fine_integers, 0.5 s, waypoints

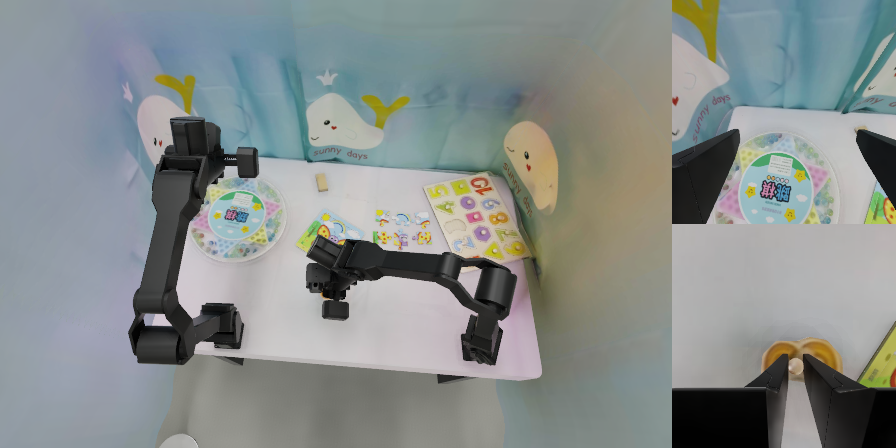R 126 69 41, -1 34 -94, 100 2 0, 8. L 351 316 299, 78 3 -62, 2 -100 -1, 86. Camera -149 42 953, 46 1 -89, 5 -100 1
12584,6920,4089,-20057,-20547,-3468,836,35067,31566,29943,-28090,-249,-13606,8600

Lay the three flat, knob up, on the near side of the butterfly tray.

12475,6801,2324,-20028,-20596,-3458,0,35065,31566,29947,-28085,-241,-13619,8600
